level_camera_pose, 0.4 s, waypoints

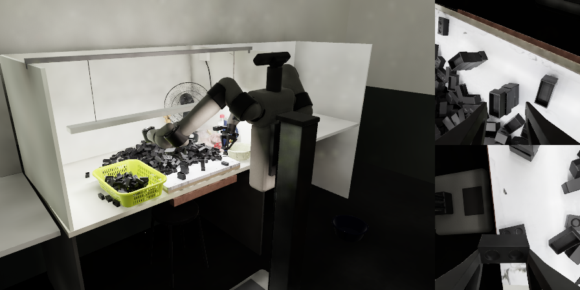R 50 649 1740, -23 89 -38, -56 20 81, 41. L -177 629 1553, 47 83 29, -39 49 -78, 36. Camera 753, 0 34 94, 100 0 0
R512662685477589462444520581041 L456657638547583529461549422036

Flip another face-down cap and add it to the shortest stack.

R506652668453560435451543576036 L461646641570549552498574433038
